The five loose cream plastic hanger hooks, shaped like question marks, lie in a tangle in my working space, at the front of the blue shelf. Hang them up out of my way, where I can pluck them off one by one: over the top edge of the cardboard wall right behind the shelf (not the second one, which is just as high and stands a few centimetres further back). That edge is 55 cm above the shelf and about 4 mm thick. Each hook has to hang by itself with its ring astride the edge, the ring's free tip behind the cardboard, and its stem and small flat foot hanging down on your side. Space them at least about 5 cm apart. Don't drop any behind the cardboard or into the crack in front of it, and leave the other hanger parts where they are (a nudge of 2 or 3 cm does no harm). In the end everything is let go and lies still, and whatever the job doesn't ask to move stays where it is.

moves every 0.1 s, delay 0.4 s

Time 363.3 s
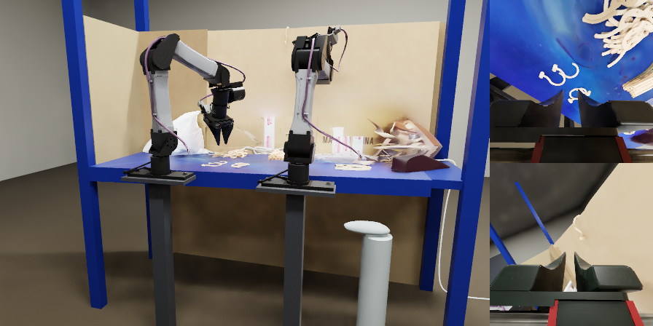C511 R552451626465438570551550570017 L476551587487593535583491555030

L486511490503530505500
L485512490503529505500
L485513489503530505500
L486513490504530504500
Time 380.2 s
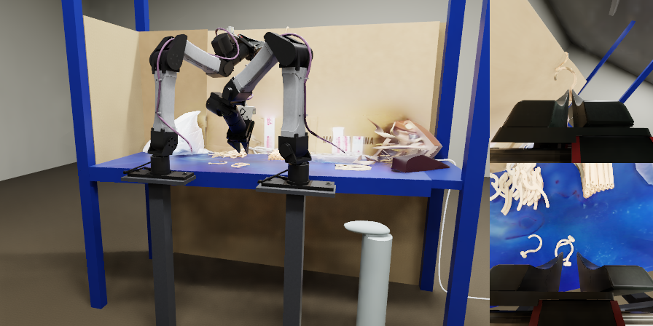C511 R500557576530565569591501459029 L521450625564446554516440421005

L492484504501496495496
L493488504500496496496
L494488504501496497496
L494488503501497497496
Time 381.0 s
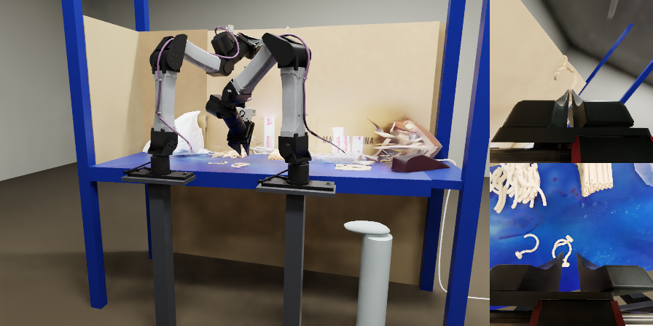C511 R500558575532565569591498459029 L521448625563444554516441421005

L494489503501497497496
L494490503501497497496
L496493503500498498496
L497496502
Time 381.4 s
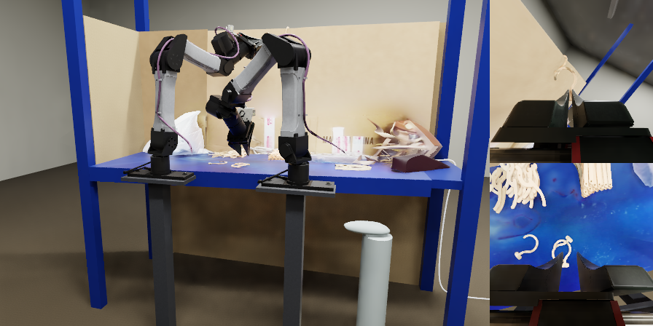C511 R501558575533565569591498459029 L520448625562444554516441421005

L498498502
L499499502
L499499502
L499499502
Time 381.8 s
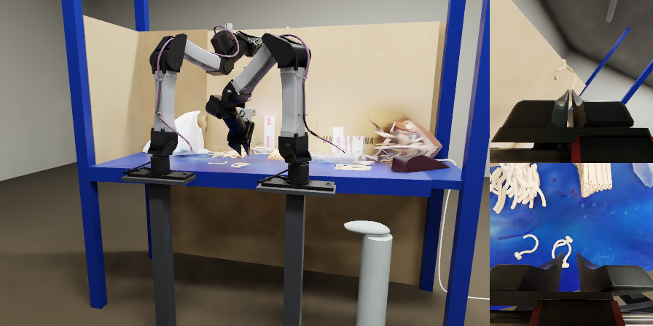C511 R501558575533565569591498459029 L519446626560442555516441421005

hold
hold
hold
hold
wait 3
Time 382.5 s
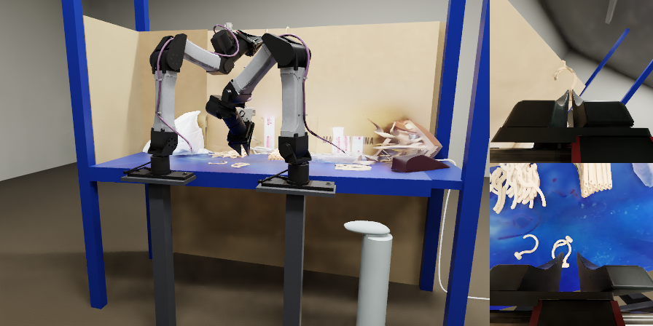C511 R501558575533565569591498459029 L519445626560442555516441421005

R498507500499500501500 L501496504
R497514501498500502500 L502490507
R498518501 L504479514
R499518500 L504470519
R499514500 L502468520
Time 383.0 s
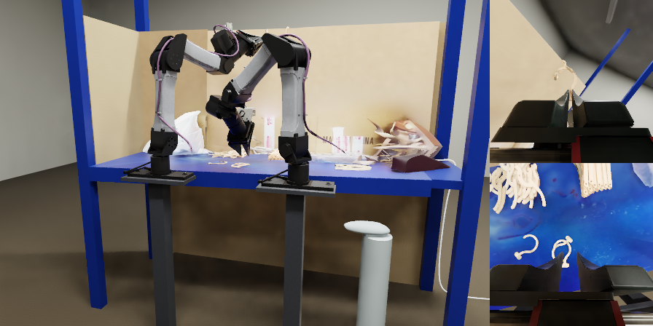C511 R500559576532565569591498459029 L520445626560442556516440421005

R499512500 L502469517
R499512501 L503471515
R499510500 L503478512
R500509499 L503485510
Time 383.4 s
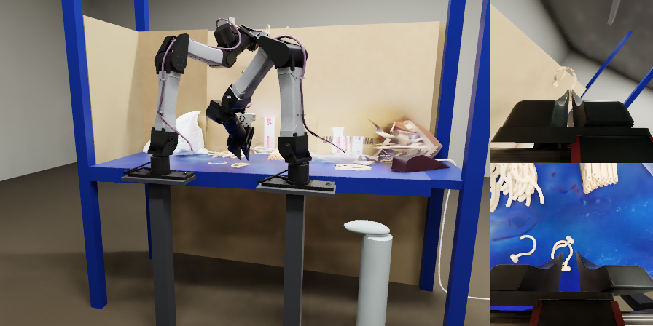C511 R500564577533565568591499458029 L522438631559443557516440422005

R499507499 L502494506
R499506500 L502499502
R499506499 L501502500
R499506499 L501502499
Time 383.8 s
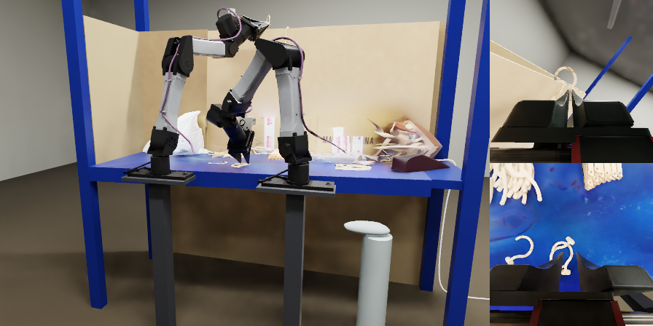C511 R501567577533565568591498458029 L522428637558442557516439422005

R498506499 L501502499
R498505499 L501502499
R500503500499499500471 L501502499
R501502500500499499471 L501502500
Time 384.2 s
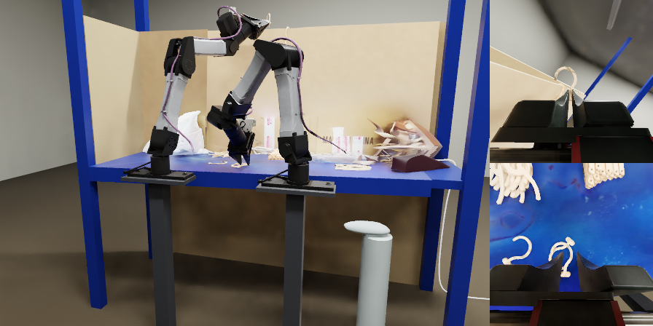C511 R501568578533565568591498458029 L523427638558442557516440422005

R502502499499499499488
R501502498499499499495
R501502498499500500495
R501502498499500500495
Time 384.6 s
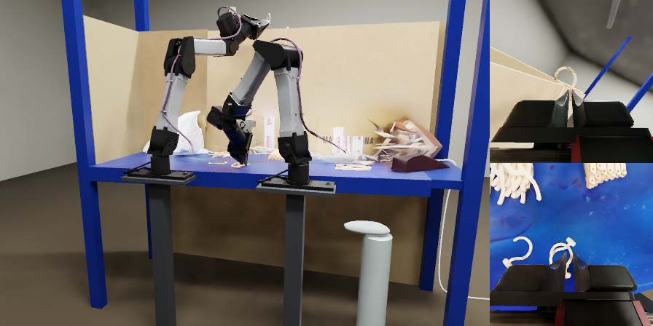C511 R501569578532565569591499458005 L523427638559442556516440421005

R501491498
R501480498
R503468500499499500495
R501457505
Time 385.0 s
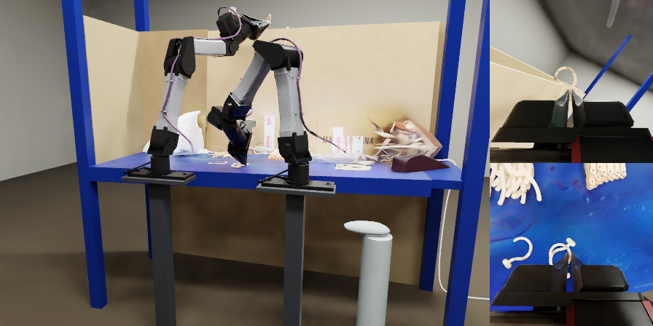C511 R501569578532565569591499459005 L523428638560442556516440421005

R505452513504499505495
R509456514505498506495
R511466511503498504495
R511474507501497503495
R509480505500497502495
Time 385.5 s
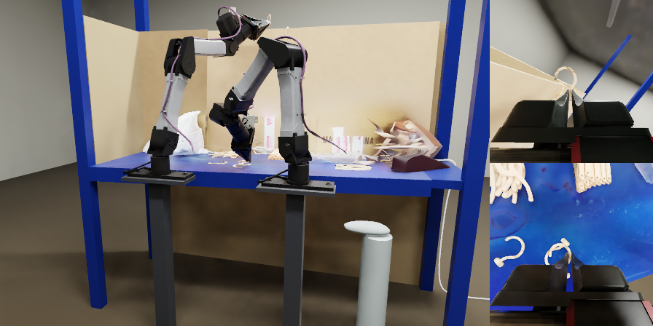C511 R505562577536565567591494458005 L523428638560442556516440421005

R508481504500497502495
R506484503500497502495
R505485502500497502495
R503487502500497503495
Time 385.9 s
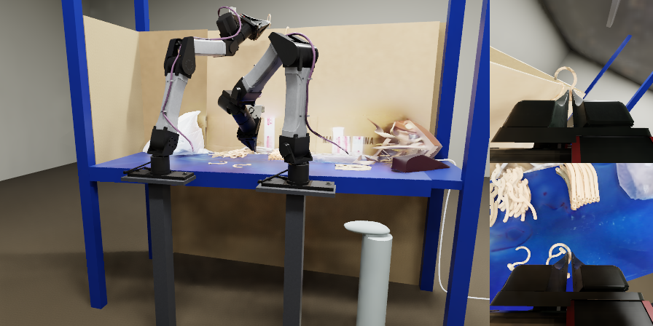C511 R510555580535564568590496457005 L523428638560442556516440421005

R502487501501498503495
R501487501501498503495
R501486501501498503495
R501486501501498503495
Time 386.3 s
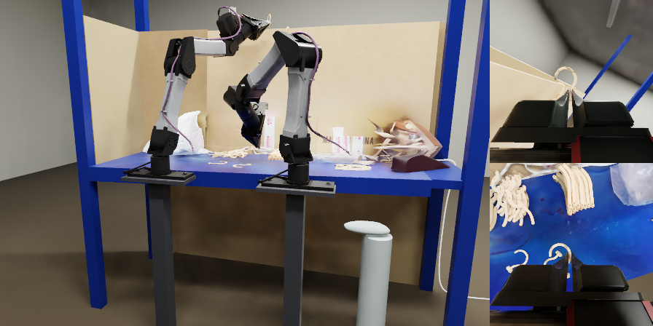C511 R514553581535565568591495458005 L523428638560442556516440421005

R499488500501498503495
R497489500501498503495
R496490500501498503495
R497490500501499503496
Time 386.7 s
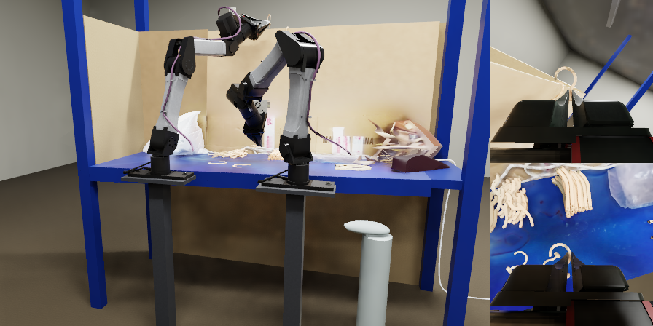C511 R516551582535565568591495458005 L523428638560442556516440421005

R497490500501499503496
R497490500501499503496
R496490500501499503495
R496490500501499503496
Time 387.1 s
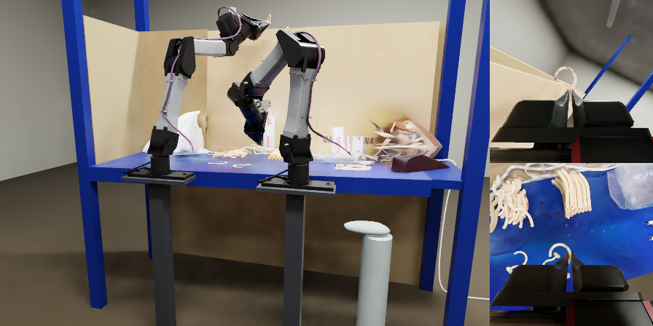C511 R516551582534565568591495459005 L523428638560442556516440421005

R496490500501499503495
R496490501502499503496
R495490501502499503496
R496490501502499503496
R496490501502499504496
R497478502503499499496 L501499506501500498496
R499467503505500495496 L503498511503500496496
R503452509508501492496 L504500515502500496496
R505441515512501490496 L505503515501500497496
R508439516512501488496 L503501513501500496496
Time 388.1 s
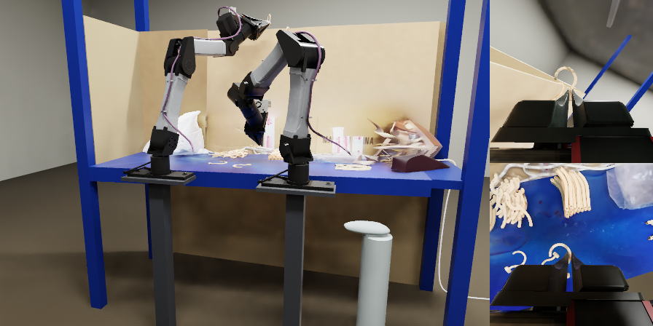C511 R517551581535565567591494459005 L523427638559442556516441421005

R513440515511501487496 L502498510501500497496
R516441515511501488496 L502498510
R520442515510501487496 L502499510498500499496
R516454510508500491496 L501501507
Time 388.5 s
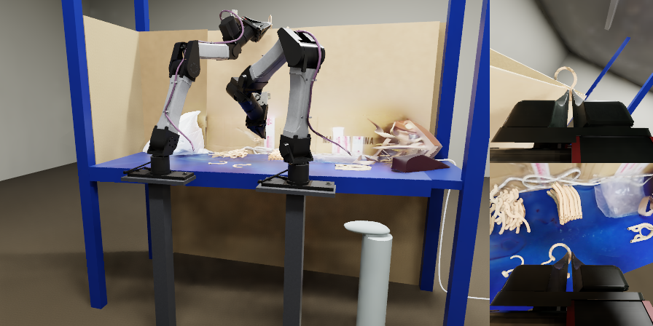C511 R520542583543559568589486457005 L525428643557439554514442420005

R518453511508501491496 L499503502
R520451512508501491496 L497503497500500499496
R524445515509501490496 L495504495
R518454510507500493496 L496505496
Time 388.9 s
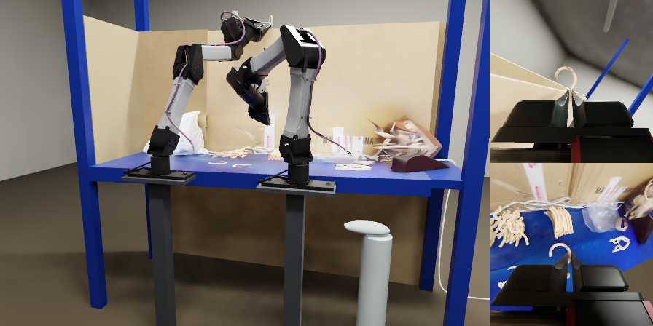C511 R524530587551548572586476455005 L526428647556438554513442419005

R519455508506500492496 L495507495
R521453510507500491496 L493503491
R526448512508501490496 L493506491
R520456506505500492496 L493501490
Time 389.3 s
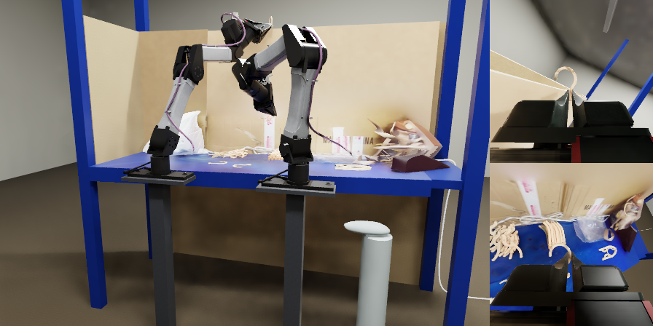C511 R531521592556539573583470452005 L526430647556438554513442420005

R521456505504500491496 L492498489
R522453507506499491496 L491497487
R527448509507500490496 L491499486
R519458503504499492496 L492497488
